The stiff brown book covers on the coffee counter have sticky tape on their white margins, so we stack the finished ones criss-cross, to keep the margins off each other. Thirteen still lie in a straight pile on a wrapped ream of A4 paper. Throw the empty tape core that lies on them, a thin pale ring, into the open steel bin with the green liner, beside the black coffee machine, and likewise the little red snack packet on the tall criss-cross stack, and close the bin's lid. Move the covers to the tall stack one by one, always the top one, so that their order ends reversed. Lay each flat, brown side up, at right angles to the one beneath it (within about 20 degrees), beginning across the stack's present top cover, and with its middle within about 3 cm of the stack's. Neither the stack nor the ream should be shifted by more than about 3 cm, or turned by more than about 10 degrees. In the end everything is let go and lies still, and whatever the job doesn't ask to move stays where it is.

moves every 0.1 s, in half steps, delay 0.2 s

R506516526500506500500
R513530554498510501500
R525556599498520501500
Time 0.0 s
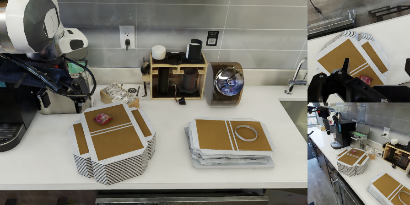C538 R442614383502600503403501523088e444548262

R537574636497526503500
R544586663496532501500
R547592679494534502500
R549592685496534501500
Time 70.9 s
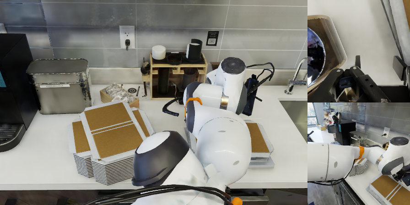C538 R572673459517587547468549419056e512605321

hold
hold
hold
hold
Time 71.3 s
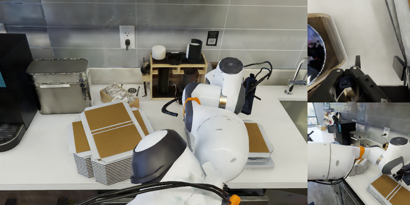C538 R572673460518587547470550419056e512605322

R496500498
R496500498
R496500498
R496500498
hold
R498498488
R498498478
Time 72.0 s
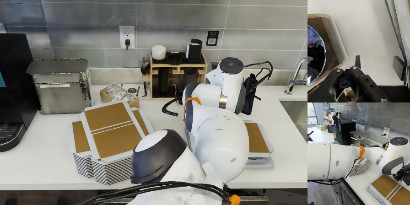C538 R572673460517587547470550419056e512605322

R497498468
R495498460
R493498457
R490498454
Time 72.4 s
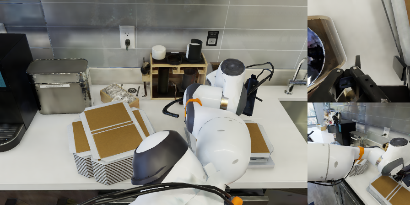C538 R573673458518586547470550419056e512604320

R487500453
R485500453
R485502453
R485502453
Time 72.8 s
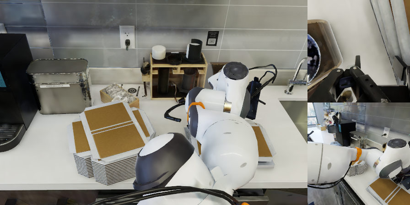C538 R573673453518586548471551419055e514601315

R485500463
R485498473
R483486483
R484472490
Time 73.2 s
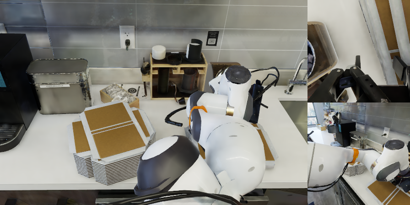C538 R573672448517586548471551419055e515598311

R484456469500500503500
R485440445
R484456393503488500500
R481478352507478496500
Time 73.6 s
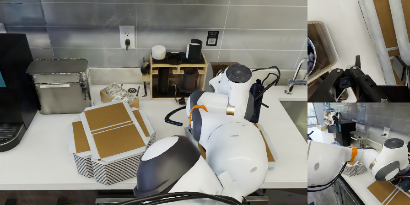C538 R573670446517586548471551419055e515595307

R475500326512470495500e505442322
R469512315515466496500e501460310
R460514317516464497500
R455508327517462496500
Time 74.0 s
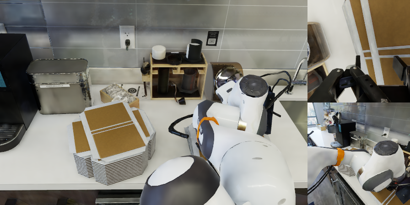C538 R574667428513584553478555419055e517590289

R455512358517464496500
R459518391520466496500
R466528450519476497500
R473534499517484499500
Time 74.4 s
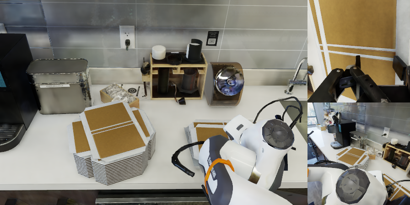C538 R571673399505581558492558419055e516589264

R482514528513490497500
R492498535509492495500
R501484530505494493500
R511478522504496492500e503498510
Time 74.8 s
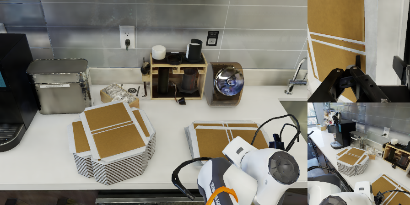C538 R567680393499578563496563422055e517595254

R512476518504498492500
R514476517504498492500
R511480514502498493500
R509486511
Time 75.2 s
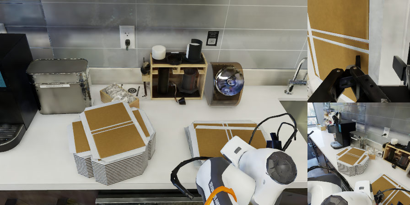C538 R566680395499577564497564423055e518596255

R507492505
R503496500
hold
R499502496
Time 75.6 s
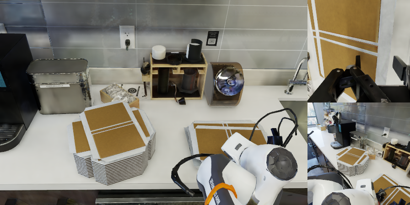C538 R568677397500576565500565424055e518596256

R499502496
R499502496
R499502496
R499502496
R499502496
R499502496
R499502496
R498502491498502501460
R498502488498502501460
R497502490498502501460
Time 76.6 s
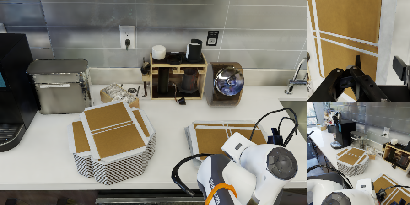C538 R568677397500576565500565424054e518596256

R495502491498500501460
R481484495498500501469
R467466498498500501476
R454438504497500503477
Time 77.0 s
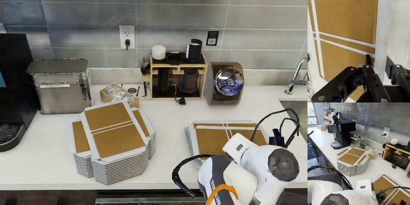C538 R569677396501576565499565424024e517595255

R445418512495500504479
R450390528494500502481
R461370540493500504484
R468360555493500504487
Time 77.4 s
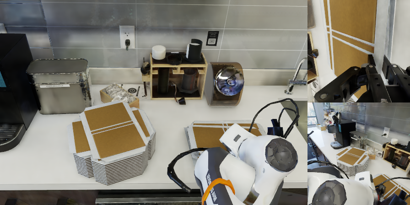C538 R565666398501575566500566425015e515592254

R474358566494502502490
R452360555493500501493
R428364539491498502495
R390372527487492503500
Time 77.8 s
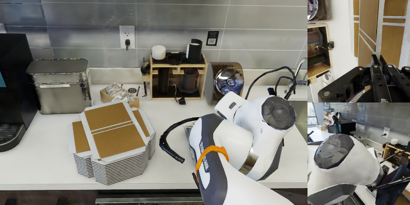C538 R559646406500576565501565424004e512584257

R363380517484486503500
R341402512483484501500
R327420511484482500497
R317446511487482500497
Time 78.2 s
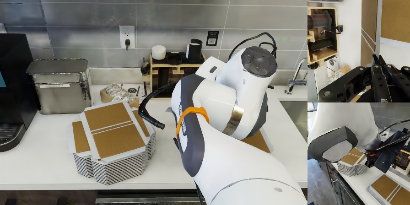C538 R541627412496580560507560421003e507576260

R314464511490482500497
R313478512493482501497
R311484514494482502497
R311486516497482503497
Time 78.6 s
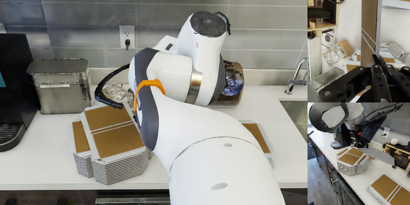C538 R512620415490584553517554418003e501569263

R309484520497482503497
R313482525498482504497
R316480528500482503497
R358502526501488504497
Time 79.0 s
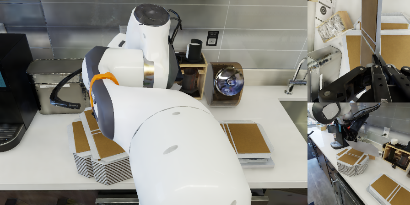C538 R482622417486587547527549417003e497565267

R401524525504492505497e491488539
R461536496507498505497e506506498
R503538469508500506497
R529538450512502508497
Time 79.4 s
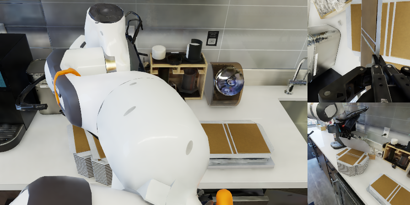C538 R459626418484589543535546418003e494562273

R536554431512500508497
R532566426511500507497
R527572429508498506500
R521572438508498506495
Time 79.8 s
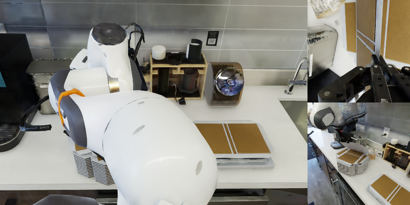C538 R461633414482587546533550420005e496564268

R516570448507498505493
R512564459507498505493
R510560465507498505491
R507554474505496503491
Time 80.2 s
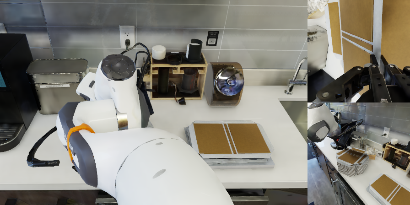C538 R465644405481585549531553421010e498567260

R506550479505496503490
R504544486
R504540492
R503536495
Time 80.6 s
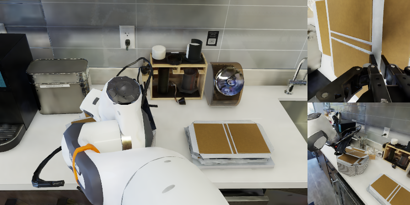C538 R466652402479584551531555422012e499569258

R503534497
R503530500
R503528500
R503518503e503498513
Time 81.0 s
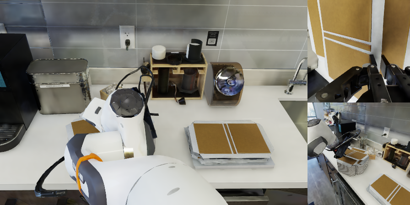C538 R466657400478583551530556423013e499569258

R502510506e503500510
R502504506
R502500509
R502498509
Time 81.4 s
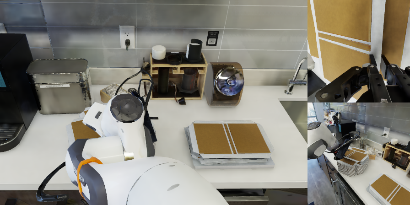C538 R466660399478583551531555423013e499569259

R502496509
R502496509
R502494509
R502494509
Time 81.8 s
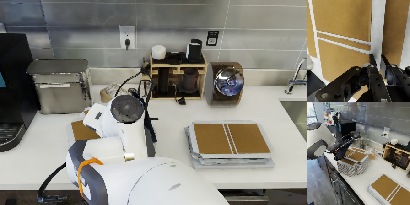C538 R466661399478583551532555423013e500569260

R502492509
R501492507
R502494506
R501496504
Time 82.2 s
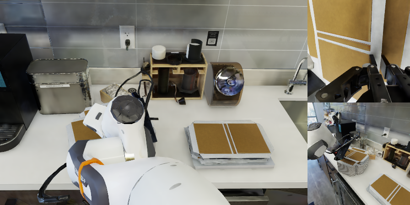C538 R466661400478583551532556423013e500569260

R501496502
hold
hold
hold
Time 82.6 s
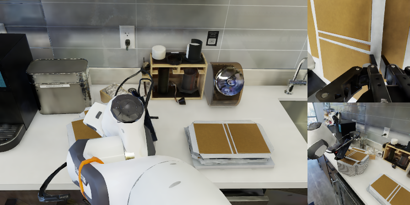C538 R466660400478583552532556423012e500569260

R500498500500502500540
R500496500500502500540
R502488496500500500540
R502478493500500500531
R505448488500500500521
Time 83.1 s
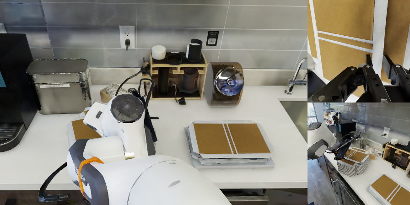C538 R466660400478583551531556423029e499568260

R507420481500500500512
R547406500500508503500
R582402520501516504500
R630434553499526506500
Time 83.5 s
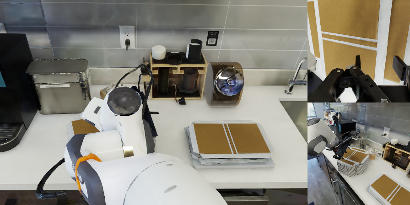C538 R468655400481584551532555423055e499569258

R657464580497532505500e519498554
R674492600494536505500e520490593
R678510615493538504500
R679518622491538502500
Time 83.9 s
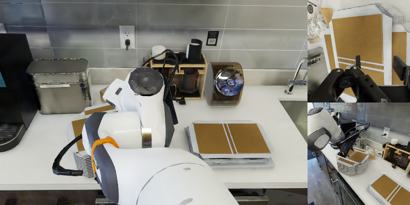C538 R487645408488583555520556420055e500570258

R680520623492538499500
R682524622493536501500
R682528619494536499500
R680538613494536502500
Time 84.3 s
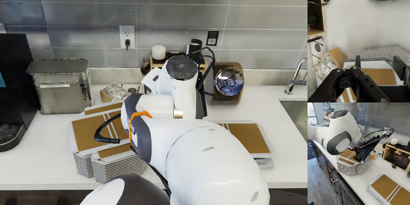C538 R513648424497584554504554416055e504570275

R677552608493534504500
R672566604491532505500
R668582602489530509500
R654598598490528513500
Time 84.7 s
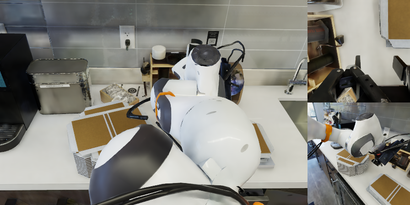C538 R541648441510584554491555417055e506575295

R646616592490526513500
R607634567490518513500e519640620
R573648541490512513500
R536650515490506513500
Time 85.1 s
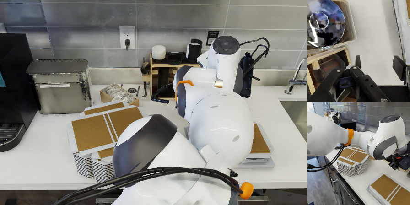C538 R564651455518584552478555419055e508586312

R513640497489500512500
R501624489490498510500
R497610487491496508500
R493596488491496508500
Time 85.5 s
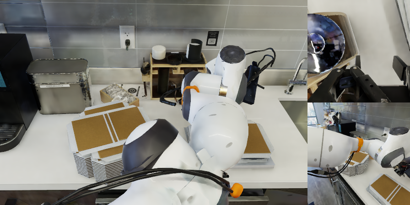C538 R572661460519584550472554420055e509597320

R491588489491496508500
R490584490491494508500
R488582489491494508500
R490584488491494508500
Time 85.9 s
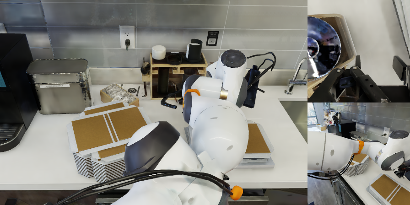C538 R572664460519584550472554420055e510599321

R489584486489494506500
R490576488492496506500
R491552492494496505500
R495522497
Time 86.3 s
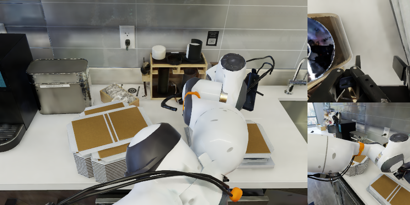C538 R572669459518586549472552419055e510600321

hold
R497492497
R497496497
R497494497
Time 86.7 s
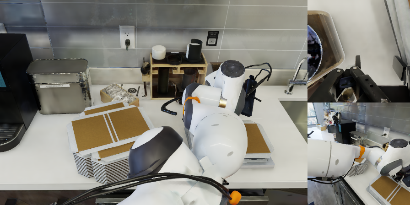C538 R571675459516587547472550418055e511603322

R497494497
R497496497
R497496497
R497496497
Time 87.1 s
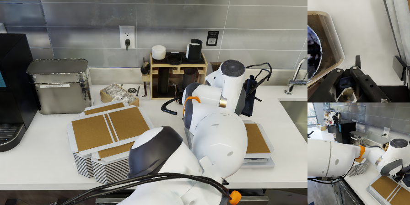C538 R571675459516587547472550418055e511603322

R497496497
R497496497
R499496498
hold
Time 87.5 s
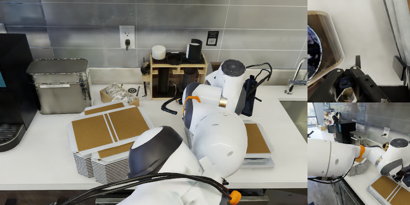C538 R571674459515587547472549418055e511603322

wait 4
R498502488
R499500480
R500498472
R500496466
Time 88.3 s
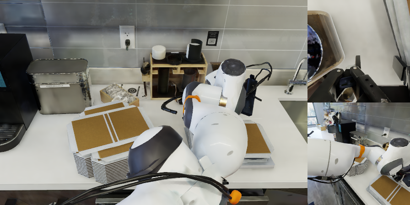C538 R571674458515587547472549418055e511602321

R499498464
R499498464
R499500467
R496500467
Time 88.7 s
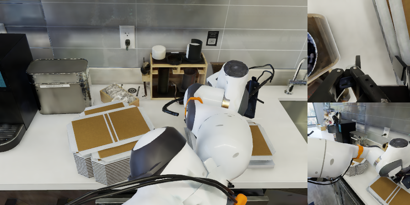C538 R572674454515588546472548417055e512600318

R496502467
R496502467
R495500475
R497498484
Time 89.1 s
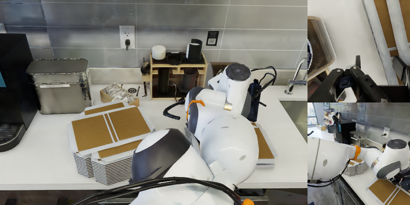C538 R572673449515587546473549417055e513597314

R496486493
R496472498
R496456477504500499500
R498440450506498498500
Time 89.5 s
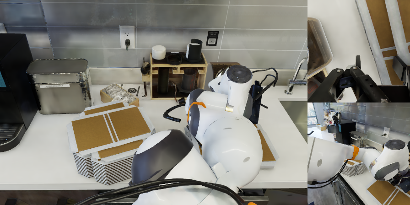C538 R572673446515588546473548417055e513594311

R498456400509488498500
R496478360513478497500
R494500333517472496500
R488514323520468496500e509468316
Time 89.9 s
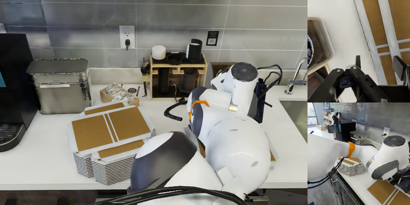C538 R572667440513587548475550417055e514590303

R482514325523466496500e503488313
R479510333525466495500
R479512364525468495500
R480520394525472495500
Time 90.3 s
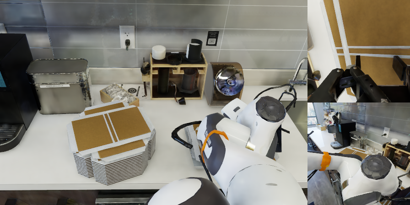C538 R572671412505584554488555417055e516586278

R486528455523480496500
R493534504522488498500
R500514534517494496500
R508500540513498494500
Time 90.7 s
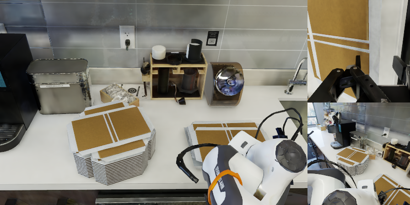C538 R569678392498581559499559419055e515589258

R517488533509500492500
R525482526508502491500
R529482520508502491500
R531482519508504491500
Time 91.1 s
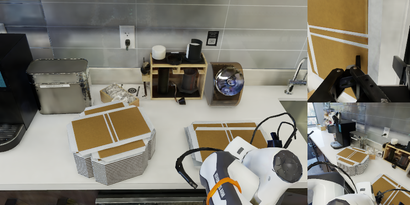C538 R566681394494579562500562421055e517593257

R526486515505502493500
R516492513
R510498510
R505500506
